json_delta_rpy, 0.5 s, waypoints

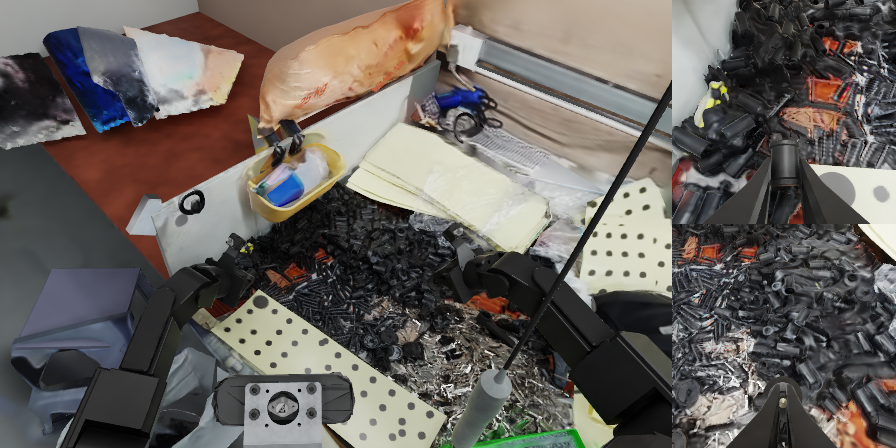R 533 -273 118, 53 48 -70, 66 -75 -1, 5. L 584 127 50, 62 -45 -64, -59 -81 0, 21. Camera -43 -21 855, 70 -5 -71, -3 -100 3

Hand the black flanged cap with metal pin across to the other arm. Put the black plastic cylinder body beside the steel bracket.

{"right": {"position": {"x": -16.9, "y": 135.8, "z": 7.4}, "rotation": {"roll": 4.3, "pitch": -4.8, "yaw": 14.2}, "grip": 0.00}, "left": {"position": {"x": -16.3, "y": 29.2, "z": 11.4}, "rotation": {"roll": -1.3, "pitch": -1.4, "yaw": 32.0}, "grip": 0.00}}
